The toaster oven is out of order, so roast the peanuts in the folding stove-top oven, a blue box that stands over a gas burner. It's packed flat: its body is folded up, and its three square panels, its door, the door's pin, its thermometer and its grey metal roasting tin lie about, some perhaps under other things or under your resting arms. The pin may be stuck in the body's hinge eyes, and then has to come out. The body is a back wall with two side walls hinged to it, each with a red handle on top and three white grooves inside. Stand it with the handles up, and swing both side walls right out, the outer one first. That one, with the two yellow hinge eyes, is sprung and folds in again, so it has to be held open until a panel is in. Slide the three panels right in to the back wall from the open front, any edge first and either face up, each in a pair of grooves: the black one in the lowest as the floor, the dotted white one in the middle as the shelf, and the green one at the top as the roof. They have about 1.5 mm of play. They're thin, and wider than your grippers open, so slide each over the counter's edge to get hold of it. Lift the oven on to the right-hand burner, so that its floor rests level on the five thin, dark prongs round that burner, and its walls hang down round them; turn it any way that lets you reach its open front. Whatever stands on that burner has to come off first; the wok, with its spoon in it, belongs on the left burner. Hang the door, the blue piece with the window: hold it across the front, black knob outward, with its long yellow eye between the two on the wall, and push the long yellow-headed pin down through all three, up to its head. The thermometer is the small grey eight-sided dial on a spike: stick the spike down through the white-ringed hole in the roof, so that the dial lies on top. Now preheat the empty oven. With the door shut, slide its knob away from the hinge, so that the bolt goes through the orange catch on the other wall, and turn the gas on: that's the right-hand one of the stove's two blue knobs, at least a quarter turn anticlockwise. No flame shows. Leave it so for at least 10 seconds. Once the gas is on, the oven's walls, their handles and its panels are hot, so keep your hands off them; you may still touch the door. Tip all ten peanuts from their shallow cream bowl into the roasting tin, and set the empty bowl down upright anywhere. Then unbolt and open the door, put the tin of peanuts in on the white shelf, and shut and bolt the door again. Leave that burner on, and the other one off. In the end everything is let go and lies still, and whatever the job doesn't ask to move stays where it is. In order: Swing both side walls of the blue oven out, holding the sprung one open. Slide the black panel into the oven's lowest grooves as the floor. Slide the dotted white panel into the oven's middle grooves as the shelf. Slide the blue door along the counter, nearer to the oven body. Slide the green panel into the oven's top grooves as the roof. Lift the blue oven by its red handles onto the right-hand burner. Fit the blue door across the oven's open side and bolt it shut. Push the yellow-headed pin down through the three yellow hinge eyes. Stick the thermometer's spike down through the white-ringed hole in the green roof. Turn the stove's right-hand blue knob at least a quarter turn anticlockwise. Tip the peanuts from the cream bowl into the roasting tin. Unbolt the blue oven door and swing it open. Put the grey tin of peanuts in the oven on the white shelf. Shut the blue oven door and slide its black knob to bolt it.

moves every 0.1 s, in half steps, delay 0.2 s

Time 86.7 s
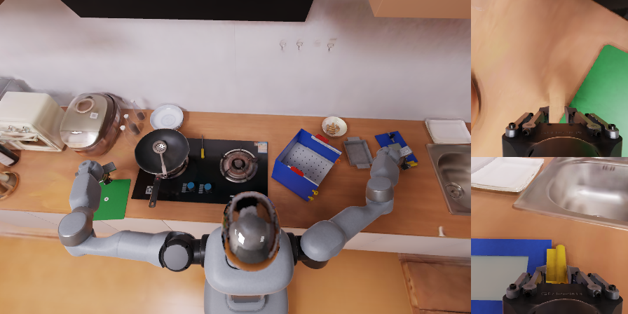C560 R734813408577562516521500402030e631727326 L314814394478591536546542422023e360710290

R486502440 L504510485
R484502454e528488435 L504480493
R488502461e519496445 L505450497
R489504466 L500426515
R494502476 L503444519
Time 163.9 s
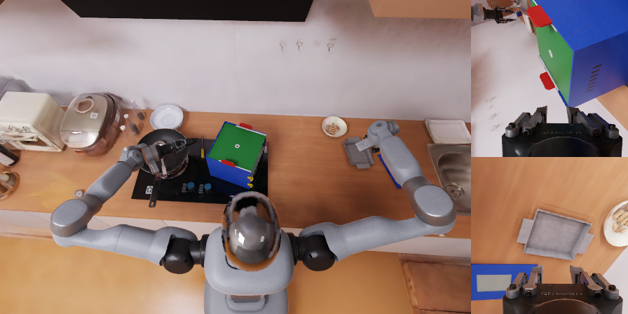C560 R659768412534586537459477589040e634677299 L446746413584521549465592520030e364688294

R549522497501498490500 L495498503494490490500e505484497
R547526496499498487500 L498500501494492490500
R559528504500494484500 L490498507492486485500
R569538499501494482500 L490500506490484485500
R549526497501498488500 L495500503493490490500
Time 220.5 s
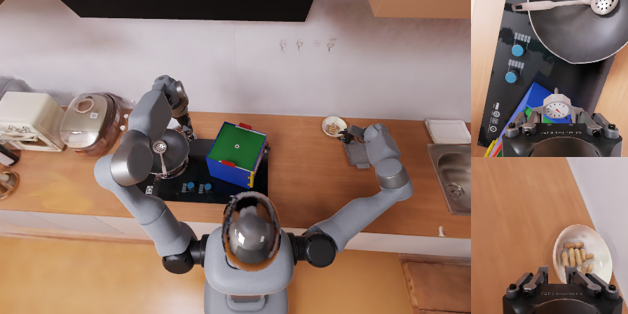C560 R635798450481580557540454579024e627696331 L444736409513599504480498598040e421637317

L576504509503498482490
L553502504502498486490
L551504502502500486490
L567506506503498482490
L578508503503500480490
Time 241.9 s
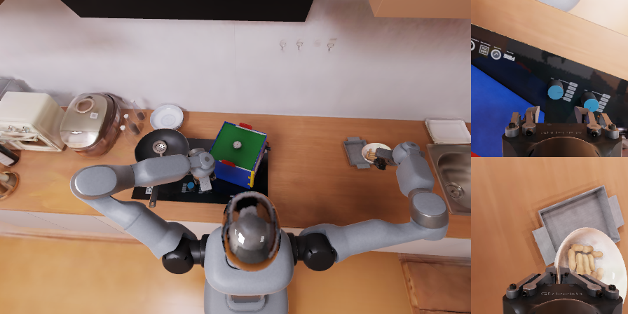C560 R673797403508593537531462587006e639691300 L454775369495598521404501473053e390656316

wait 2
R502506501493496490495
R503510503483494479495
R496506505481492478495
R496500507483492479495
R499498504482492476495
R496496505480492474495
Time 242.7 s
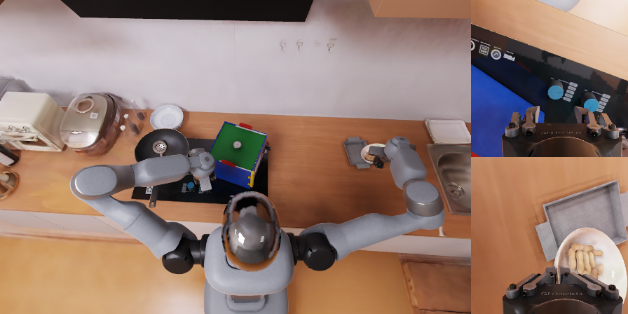C560 R674798404521594527522469592006e635686308 L454775369495598521404501473053e390656316

R496496507480492474495
R494498507480492474495
R496496505481492472495
R495494503481492472495
R495494503481492472495
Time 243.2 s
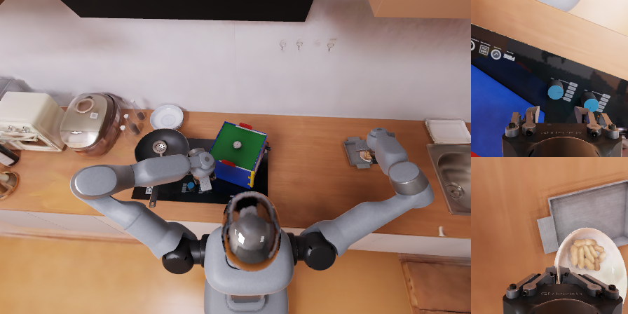C560 R674796406542590513510481598006e626680322 L454775369495598521404501473053e390656316

R496494505483492472495
R495496505484492475495
R495498503484494475495
R495498503486494477495
R495498505488494478495
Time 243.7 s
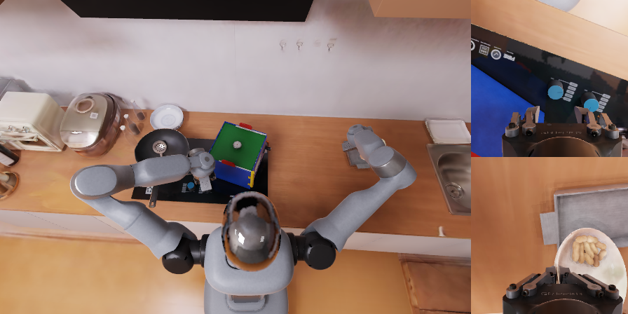C560 R673794407562578504501494600006e615678336 L454775369495598521404501473053e390656316

R497494503488496478495
R493494502487494480495
R496492505489494478495e468512535
R495492503488496478495
R491496502488496478495
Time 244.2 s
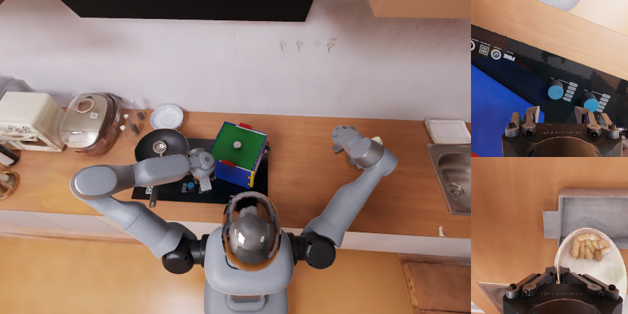C560 R671792409576564501495505600006e605679347 L454775369495598521404501473053e390656316

R496492507490494476495
R495494505489494478495
R495496503489494478495
R495494505492496477495
R493496502492496477495
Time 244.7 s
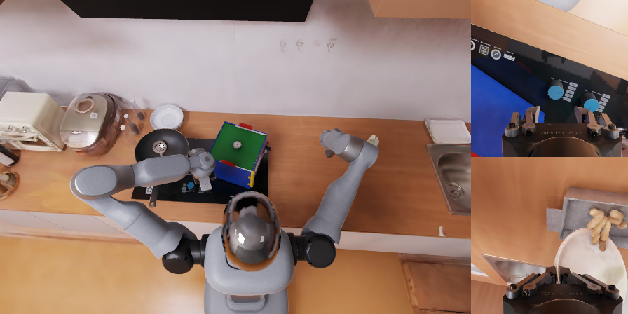C560 R669791410586550499493515599006e596684354 L454775369495598521404501473053e390656316

R492496506490494476495
R493498504490496476495
R497498503496498486495
hold
R506496500
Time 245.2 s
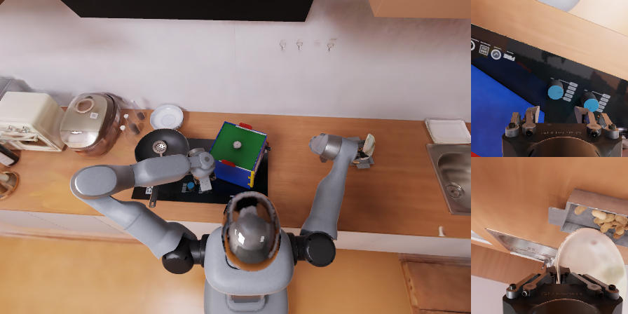C560 R666791411595533500492524597006e586691362 L454775369495598521404501473053e390656316

R504496499
R504496499
R504496499
R504496499
R504496499
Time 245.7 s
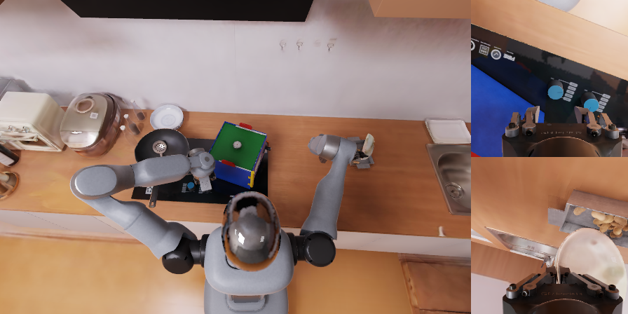C560 R667791411595532500492524597006e586690361 L454775369495598521404501473053e390656316

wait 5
R505490497506504514495
R512478495510506530495
R509474496515508535495
R499484498516508533495
R487494503513504528495
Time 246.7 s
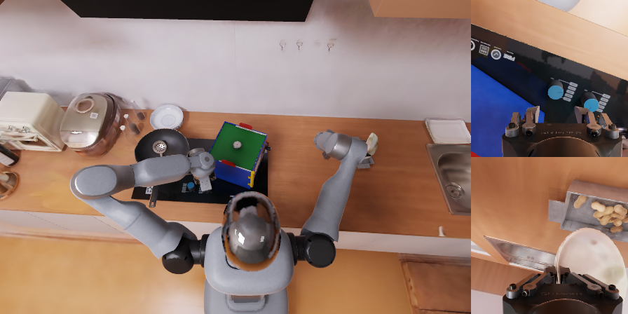C560 R669786410588547499493516598006e593683356 L454775369495598521404501473053e390656316

R481496507509500525495
R468506512509498527495
R460510518513500528495
R448516523514500533495
R443516526515498535495
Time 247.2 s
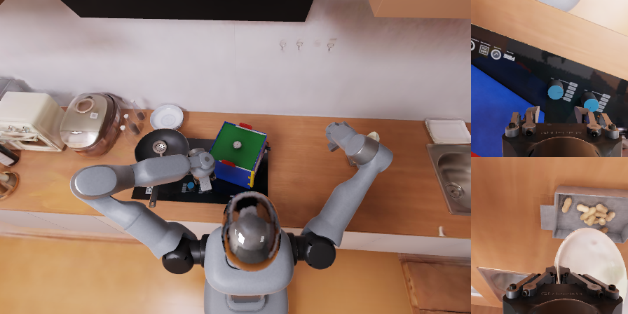C560 R665786412576565502492505600006e603675346 L454775369495598521404501473053e390656316

R443516526515498535495
R444516524514498537495
R441516525516498538495
R443514526517498536495
R441514525515498535495
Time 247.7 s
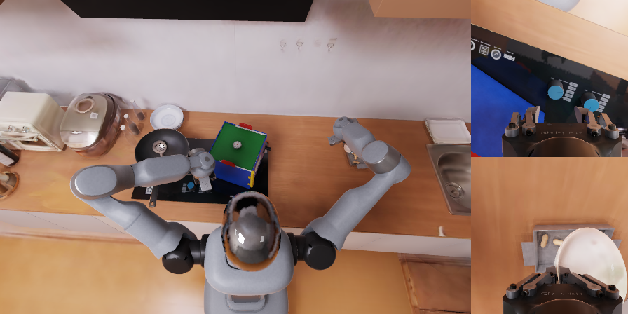C560 R650790418548586514493488599006e614674335 L454775369495598521404501473053e390656316

R441514525515498535495
R442514528515498535495
R444512528514498537495
R444512528516498538495
R447514527517500536495
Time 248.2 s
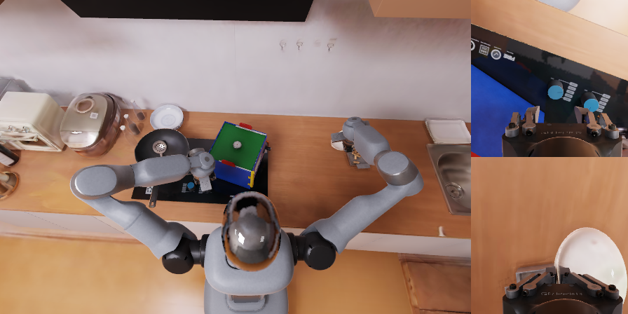C560 R636794424518595527497473596006e623679327 L454775369495598521404501473053e390656316

R445514524515500535495
R445512526515498535495
R445512526515498535495
R447514527515500535495
R449516525515500535495
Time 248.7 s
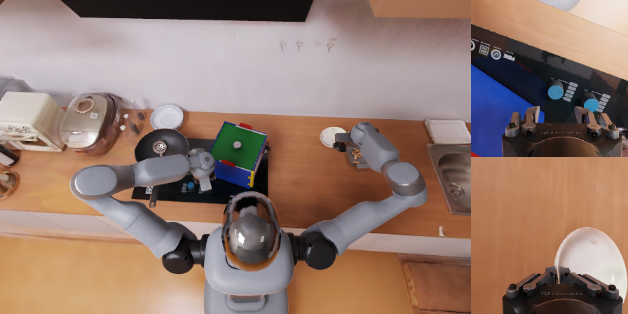C560 R623797430490592539506462592006e630687322 L454775369495598521404501473053e390656316

R454516523515500535495e516550494
R469522514509500521495e510538501
R483526510504500509495
R485532508
R490540506
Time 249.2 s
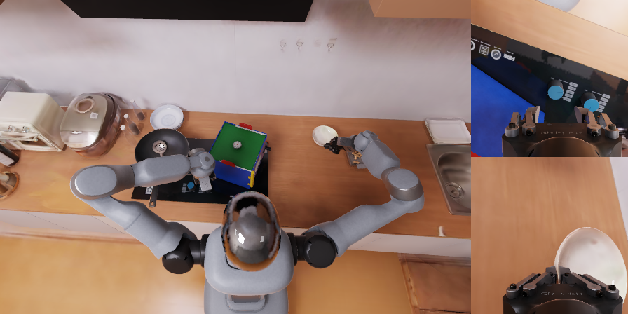C560 R613803435468582547517455588005e633696321 L454775369495598521404501473053e390656316

R493534502
R493522502
R493514504
R493512504
R490506506
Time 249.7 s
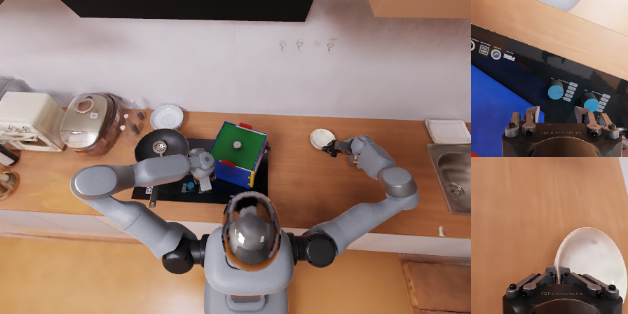C560 R613810435468582548517455588006e632699324 L454775369495598521404501473053e390656316

R491504502
R492502500499500502520
R492502498499500502520
R492502500499498502515
R492502500
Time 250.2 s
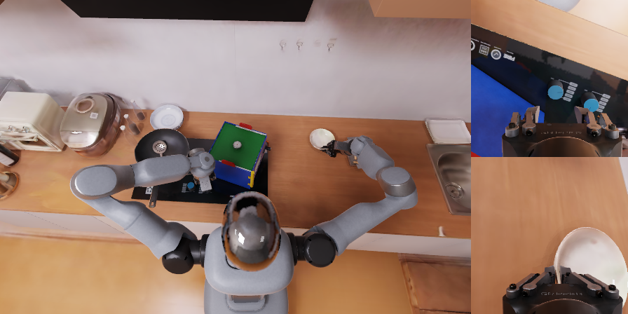C560 R613811436467581548517455588014e632700325 L454775369495598521404501473053e390656316

R494502500
R494500500
R493500502
R496500501
hold
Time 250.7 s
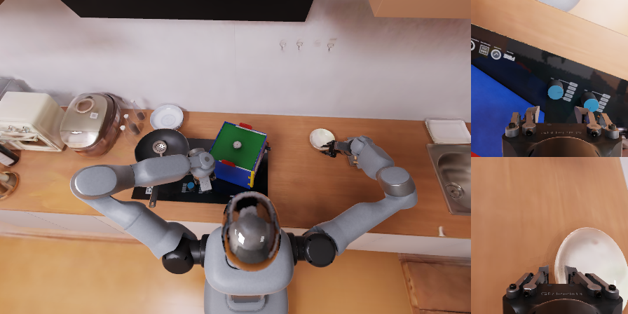C560 R612811435467581548517455588023e632700324 L454775369495598521404501473053e390656316

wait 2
R510468480
R523436461
R518444472504500501517
R497470487506498502517
R470476488514492502511
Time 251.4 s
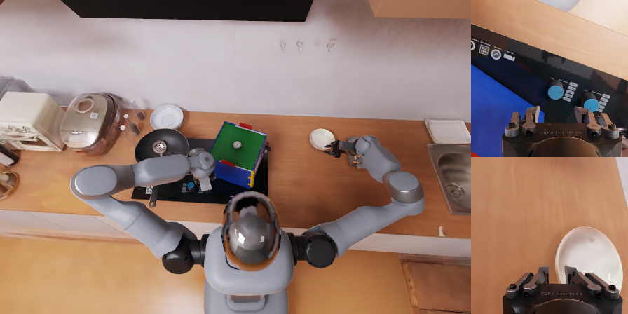C560 R616803431467581548516455588029e635698317 L454775369495598521404501473053e390656316

R456468488524488505500
R437468480527484508500
R431468481529482508500
R448478485519486507500
R450480484517488505500
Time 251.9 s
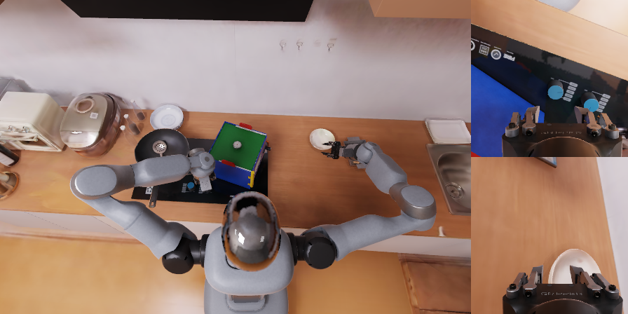C560 R605795428458568560508437578040e640700305 L454775369495598521404501473053e390656316

R440474485526484505500
R448482485519488507500
R450486486519488505500
R436480484528484506500
R449490482517488505500
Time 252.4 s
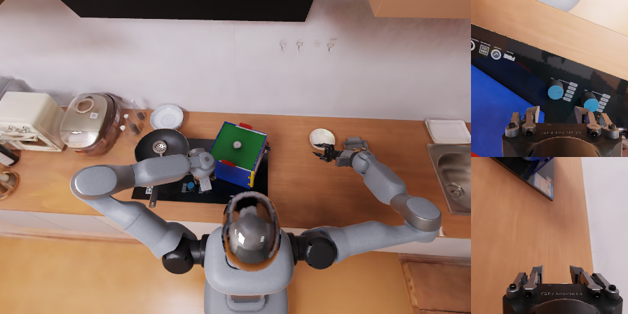C560 R593789425448555566502424565040e642704298 L454775369495598521404501473053e390656316

R449494482517488505500
R436486484528484506500
R449498482517488505500
R449498482515488504500
R435492482526482505500
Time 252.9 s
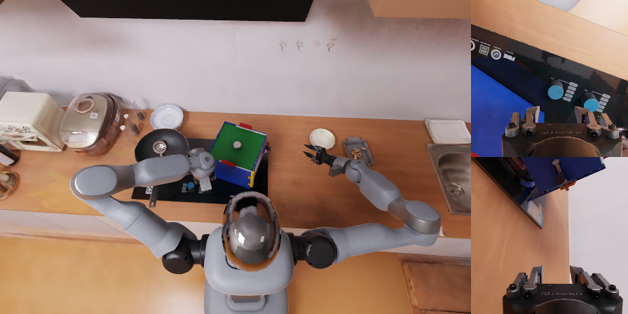C560 R580786422439539569499413549040e642706297 L454775369495598521404501473053e390656316

R445498482517486505500
R449502484515488504500e497512520
R436490484526484505500e493514531
R449498484517488505500
R452500485515488504500
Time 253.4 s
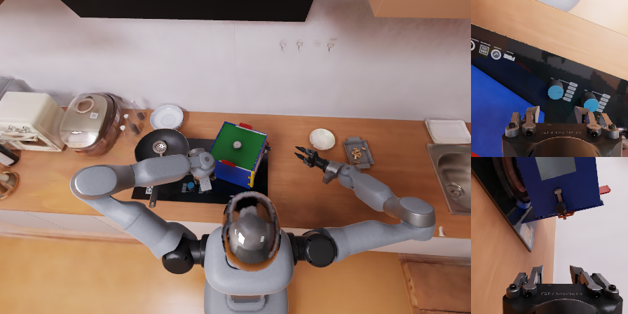C560 R565783418428521566498404528040e641708303 L454775369495598521404501473053e390656316

R448494485522486504500
R450500486520488503500
R475502493510494503500
R479502494506494502500
R476496495510494501500
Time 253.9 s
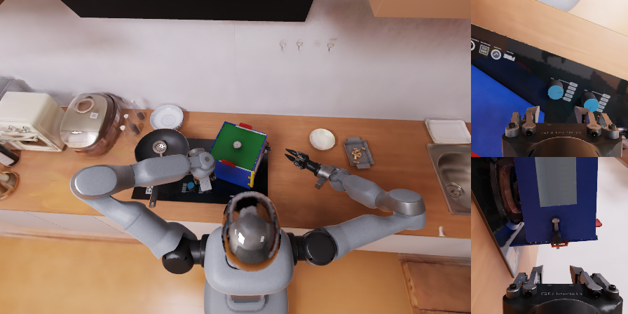C560 R554783414422509561499401513040e639710311 L454775369495598521404501473053e390656316

R475498493510494501500
R481500495508496502500
R485500496506496502500
R487500496506496502500
R488498499506496502500
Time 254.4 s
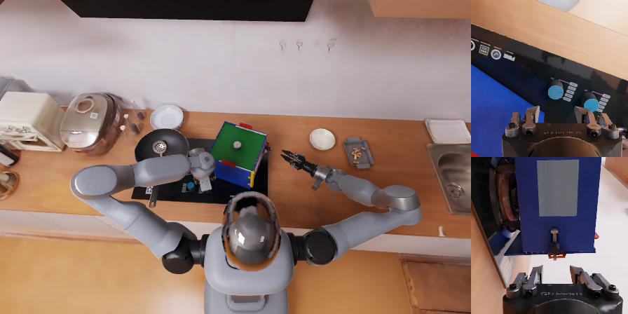C560 R549782413419503558500400506040e638711315 L454775369495598521404501473053e390656316

R488500497504496499500
R488500499504498499500
R490498499e490492520
R494500498e491490518
R497500497
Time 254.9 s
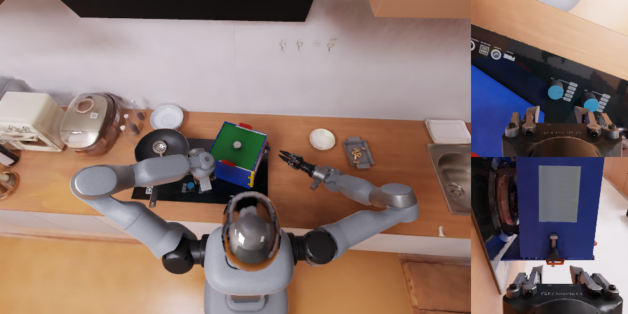C560 R547782412418500557501400502040e637711317 L454775369495598521404501473053e390656316

hold
hold
hold
Re487482525
Re475466545
R496502499e468460553
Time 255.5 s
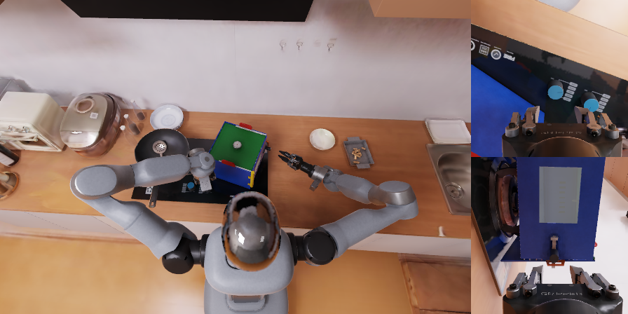C560 R547781412418500557501400501040e634708321 L454775369495598521404501473053e390656316

R499504498e465464552
R499504498e461466551
R499504498e458470553
R499504498e463476544
R497504497
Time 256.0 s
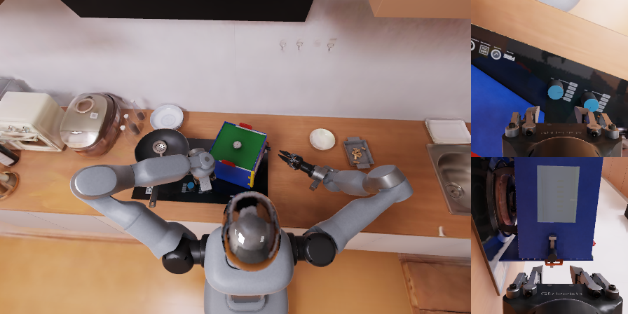C560 R546781412418500557501400501040e627700332 L454775369495598521404501473053e390656316

R499504498
hold
hold
R483502510502498501500
R467504522
R459504528504498501500
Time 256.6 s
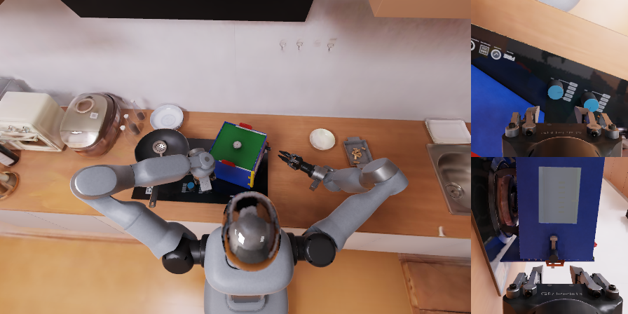C560 R546782412417500556500400501040e623698337 L454775369495598521404501473053e390656316

R459506526e489524518
R464504523e492520512
R469498522
R471500521
R474500518
